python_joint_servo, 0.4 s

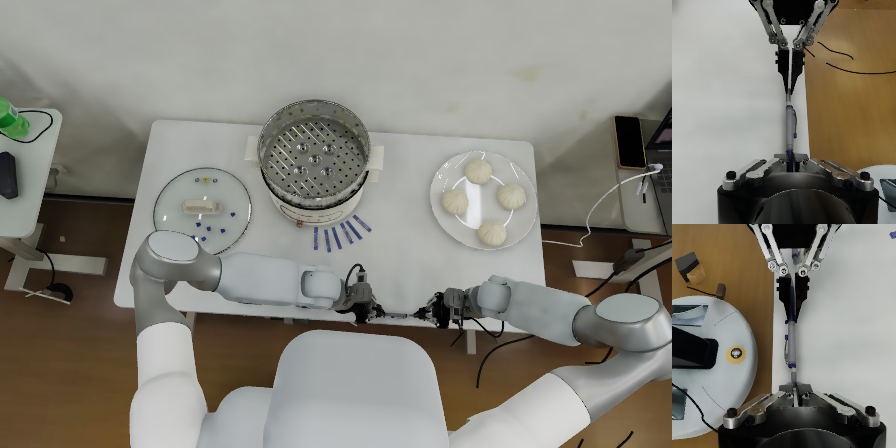R joints 31 35 -121 95 44 8 -22, 331 -226 16, 0 50 -86, 100 1 0, 5. L joints -7 -69 88 -92 -59 22 5, 329 -134 11, 1 -57 -82, -100 -1 0, 8. Camera 59 -9 1381, 35 1 -93, 7 -100 1
right.servo_j([0.549, 0.606, -2.115, 1.656, 0.761, 0.134, -0.382])
right.gripper.move(0.005)
left.servo_j([-0.122, -1.207, 1.529, -1.601, -1.032, 0.383, 0.088])
left.gripper.move(0.008)

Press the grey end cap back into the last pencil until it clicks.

right.servo_j([0.547, 0.608, -2.113, 1.661, 0.763, 0.130, -0.380])
right.gripper.move(0.000)
left.gripper.move(0.000)
